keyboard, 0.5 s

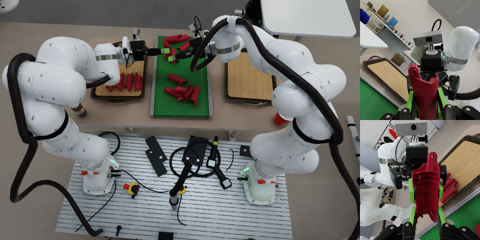R -27 858 728, -94 34 -7, 21 71 68, 37. L -48 836 754, 100 -6 5, -2 -75 -66, 39. Camera 1085, 1 91 42, 100 -1 0

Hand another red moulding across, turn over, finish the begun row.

R> d8 r4 w1 z20 L> a14 f4 x39
